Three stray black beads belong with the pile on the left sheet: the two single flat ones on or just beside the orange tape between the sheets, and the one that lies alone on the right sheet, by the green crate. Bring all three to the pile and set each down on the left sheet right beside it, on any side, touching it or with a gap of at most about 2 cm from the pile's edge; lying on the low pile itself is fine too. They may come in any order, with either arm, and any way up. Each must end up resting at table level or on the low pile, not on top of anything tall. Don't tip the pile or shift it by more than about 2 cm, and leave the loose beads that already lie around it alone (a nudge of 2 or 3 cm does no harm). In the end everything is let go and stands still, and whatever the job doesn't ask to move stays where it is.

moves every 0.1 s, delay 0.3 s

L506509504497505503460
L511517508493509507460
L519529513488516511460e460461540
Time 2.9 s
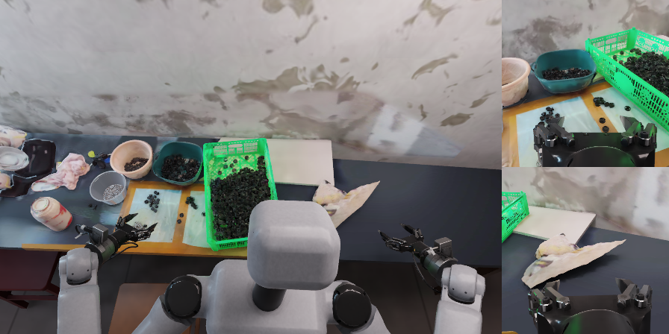C556 R619760360473557577595502532088e605732218 L397760369535557574590500457088e392723229

L522538515485520513475e454455556
L521542516485521515487
L520541515485520515495
L519541514485520514500
L519541515485521514500
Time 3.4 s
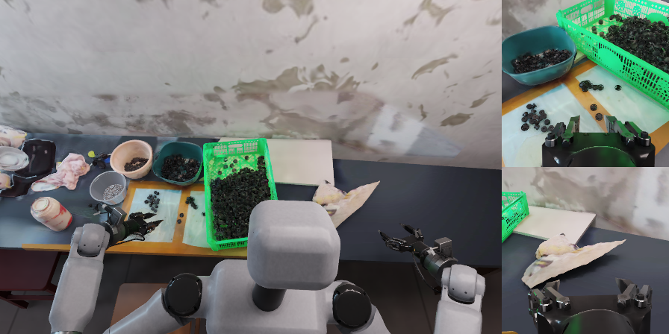C556 R619760360473557577595502532088e605732218 L406776375539578549574505433034e377712248

L513531511489515511500
L510520508493510507500
L502510504497504503500
L501502503
hold
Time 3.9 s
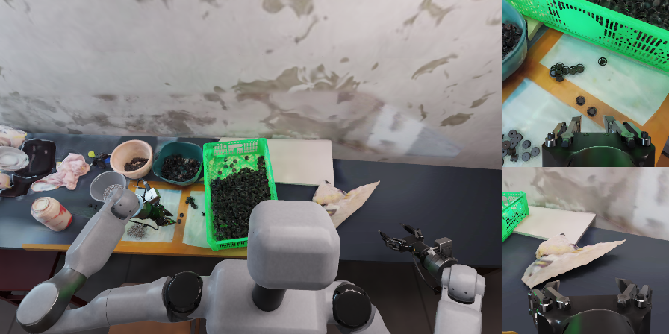C556 R619760360473557577595502532088e605732218 L413794381531593518550500413033e366707279

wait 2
L502507501
L505514502
L507517500
L507517499
L504512499
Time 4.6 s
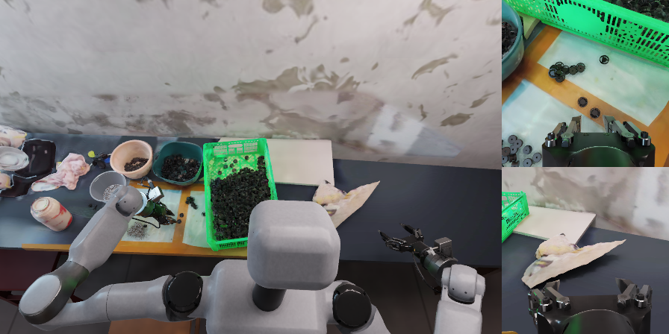C556 R619760360473557577595502532088e605732218 L414796383531593519550501413033e365707283

L503508497
L502505498499501500467
L502504498499501500467
L501503498499500500480
L501503497499500500487
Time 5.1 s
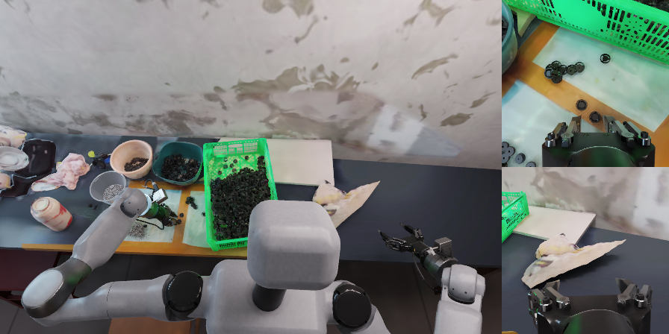C556 R619760360473557577595502532088e605732218 L416800383531593519550501413021e365707286

L501503498499500500487
L501503498499500500487
L500503498
L500503497
L501503497
L501503497
L501503497
L501503497
L501503497
L500503498
L500502498
L499498497
L497493496
L488487506499499502490
L482482520
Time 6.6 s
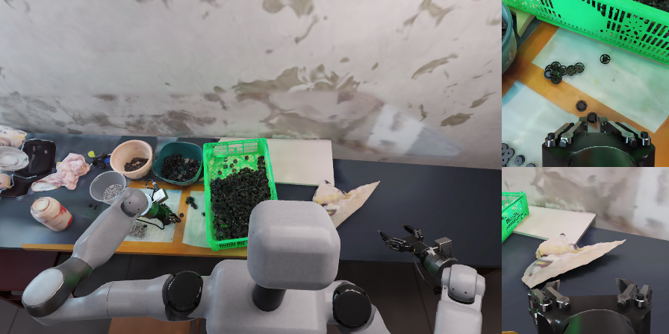C556 R619760360473557577595502532088e605732218 L416800382531593517549500413014e365708287

L475483537501499502490
L469488545500498503490
L469493549500498503490
L471496548500498502490
L474500542500498502490
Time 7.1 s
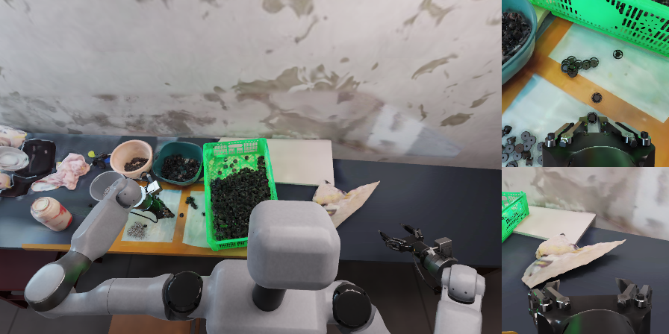C556 R619760360473557577595502532088e605732218 L406796392527595515551499414014e365708293

L477503537500498502490
L483506527
L487510520500498501490e506494520
L492512508e504494512
L496508503
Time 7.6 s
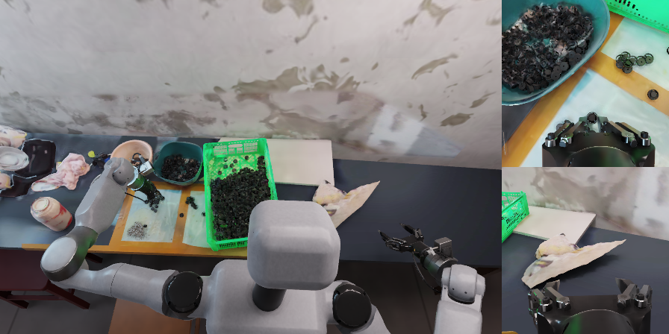C556 R619760360473557577595502532088e605732218 L394797411524596515552500415014e367709309

L499503501500500500514
L500501501499500500511
L500501500499500500509
hold
hold
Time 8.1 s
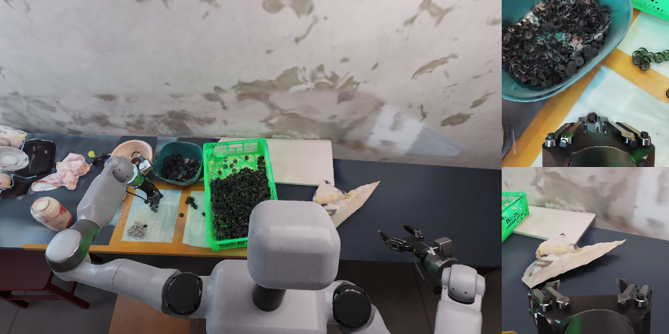C556 R619760360473557577595502532088e605732218 L392800413523596515554500416023e368708313

hold
L500496499500502501500
L500491499500504501500
L509483494500507502509
L515479488500510503509
L527482477499515504506
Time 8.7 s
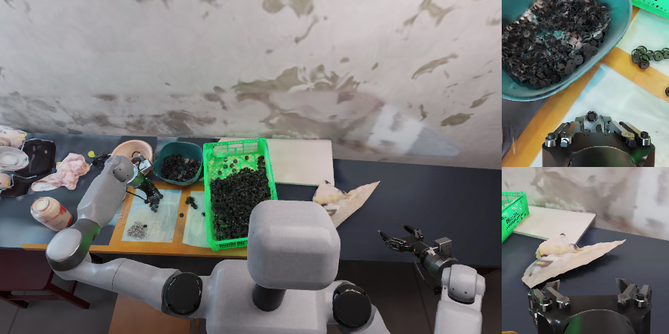C556 R619760360473557577595502532088e605732218 L392799412523596513552500414024e368708313

L535486469499518504500
L540493466499518504500
L537498466499517504500
L531501471499515504500
L525502477499512503500
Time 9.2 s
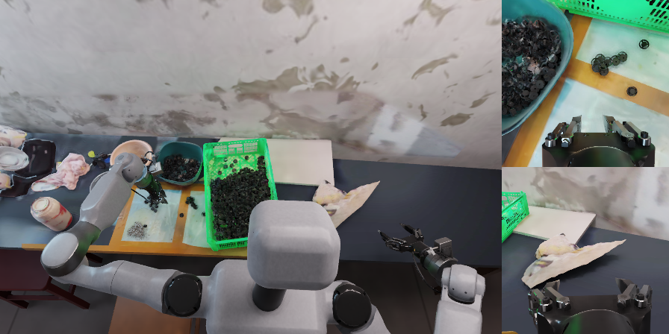C556 R619760360473557577595502532088e605732218 L404793400518598506529501404032e367706310

L517502484500508502500
L511502490500505501500
L505501496e500494500
Le500494501
L500498501
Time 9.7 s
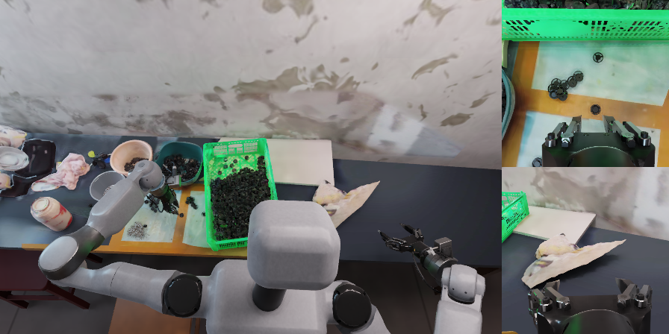C556 R619760360473557577595502532088e605732218 L416794390514599501510500401032e367706309

L501498501
hold
hold
hold
hold
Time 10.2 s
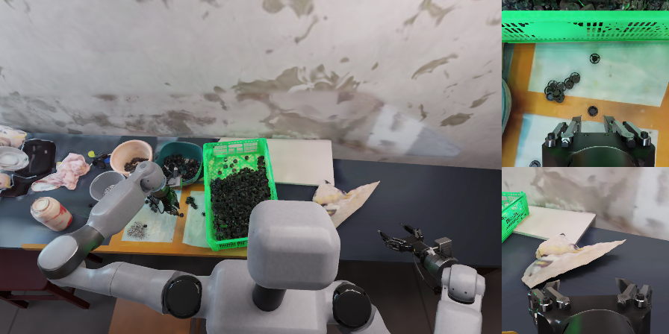C556 R619760360473557577595502532088e605732218 L416794390513599501510500400032e367705309

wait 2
L502507500
L504514499
L504518497
L502517497
L501511498
L500507498
L500504500500500500468
L500503499499500500468
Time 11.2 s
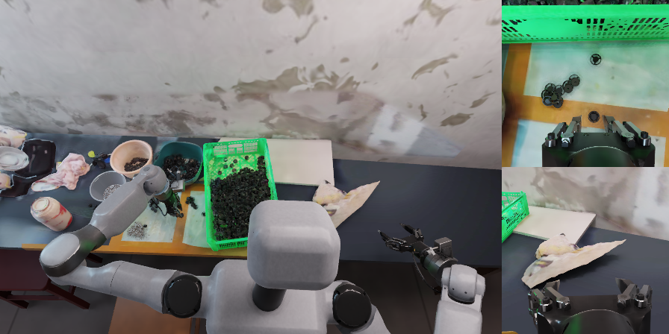C556 R619760360473557577595502532088e605732218 L418800390514599502510500400032e367705310

L500502499499500500480
L499501499500500500487
L499501499500500500487
L499501499500500500487
hold
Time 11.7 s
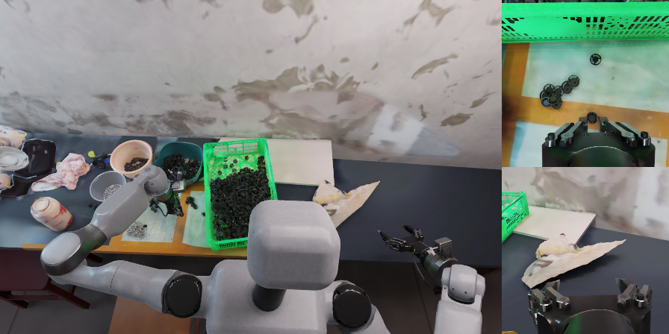C556 R619760360473557577595502532088e605732218 L418801390514599502509501400014e367705310

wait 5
L498496500499499500490
L497491500
L488484509500497499490
L480479518502496499490
L470483529502494498490
L464489535502494497490
L464497534501494498490
L469502529501494499490
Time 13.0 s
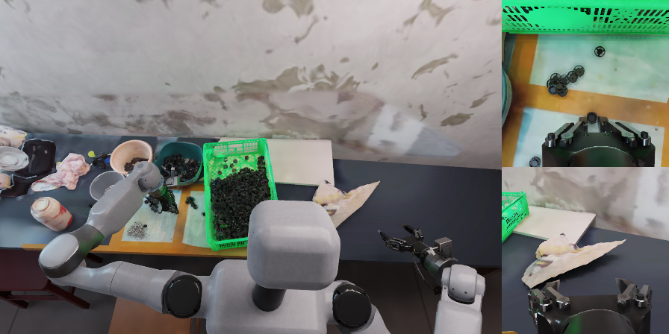C556 R619760360473557577595502532088e605732218 L410796393515599501514499401014e367705310

L478508521501495499490
L483511516500496499490
L492511508e503495509
L498509504e502495505
L500503501500500500514
